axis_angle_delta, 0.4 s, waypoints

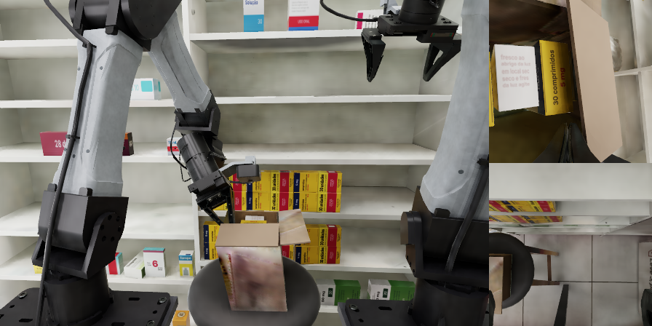R 274 -252 401, 44 2 -90, 2 -100 -1, 98. L 198 53 133, -48 -47 -74, -86 8 51, 3. Camera -278 -8 368, 97 6 -24, 6 -100 -1

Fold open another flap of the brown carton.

left position: -0.3 -0.4 0.3; rotation: -0.54 -0.80 0.26 1.7
